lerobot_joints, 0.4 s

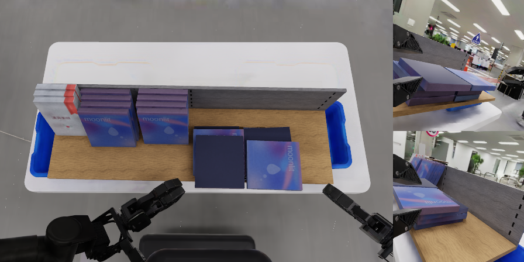R joints -30 -107 99 -118 -127 -8 55, 253 -348 214, 69 67 -27, -1 -37 -93, 38. L joints -42 75 -109 -130 -33 9 39, 257 58 198, 57 -82 -8, -34 -15 -93, 37. Camera 165 3 1002, 30 1 -95, 2 -100 0
{"right_j1.pos": -30.4, "right_j2.pos": -107.2, "right_j3.pos": 99.2, "right_j4.pos": -118.3, "right_j5.pos": -127.1, "right_j6.pos": -8.4, "right_j7.pos": 54.5, "right_grip.pos": 37, "left_j1.pos": -42.2, "left_j2.pos": 74.9, "left_j3.pos": -109.2, "left_j4.pos": -129.6, "left_j5.pos": -33.5, "left_j6.pos": 8.6, "left_j7.pos": 38.5, "left_grip.pos": 35}

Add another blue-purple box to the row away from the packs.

{"right_j1.pos": -28.9, "right_j2.pos": -93.6, "right_j3.pos": 104.0, "right_j4.pos": -106.3, "right_j5.pos": -133.2, "right_j6.pos": -7.0, "right_j7.pos": 68.3, "right_grip.pos": 36, "left_j1.pos": -32.8, "left_j2.pos": 68.8, "left_j3.pos": -106.5, "left_j4.pos": -124.7, "left_j5.pos": -47.9, "left_j6.pos": 20.6, "left_j7.pos": 40.4, "left_grip.pos": 36}
